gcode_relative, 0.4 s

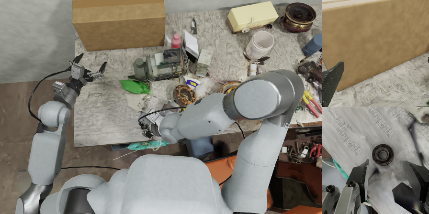R 293 85 40, 20 32 -93, 87 -49 2, 46. L 538 319 182, 92 -28 -26, -29 -96 0, 100. Camera 57 22 1093, 30 1 -95, 8 -100 2

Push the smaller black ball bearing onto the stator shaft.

T1 G91 G1 X1.6 Y3.5 Z-7.1 A0.3 B0.3 C-0.1 S45.9
